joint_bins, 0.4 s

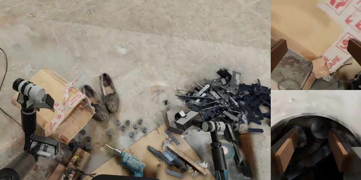R joints 123 -77 -105 -66 40 64 -36, 609 -282 56, 47 39 -79, 64 -77 0, 37. L joints -127 -90 101 -111 -13 146 -21, 491 470 335, 2 -2 -100, 2 -100 2, 74. Camera 79 -25 1445, 45 2 -89, 7 -100 1

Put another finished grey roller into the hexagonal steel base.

122 136 133 99 129 148 138 127 128 128 128 128 128 128 128 255
